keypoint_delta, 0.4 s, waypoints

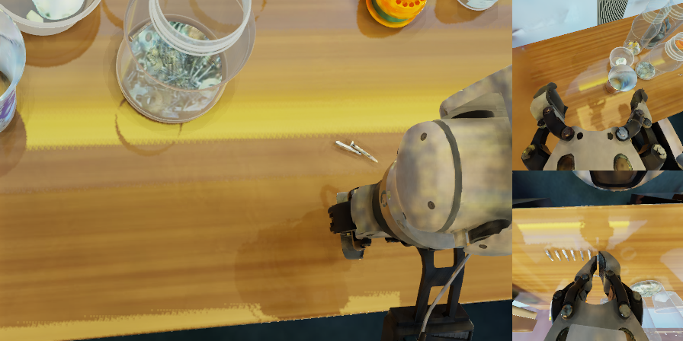R 282 822 144, -1 100 0, -99 -1 -10, 3. L -153 629 213, 20 57 80, 97 -2 -22, 120. Camera 847, 22 95 22, 97 -22 0

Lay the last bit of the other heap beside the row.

R501510499497499501505499502
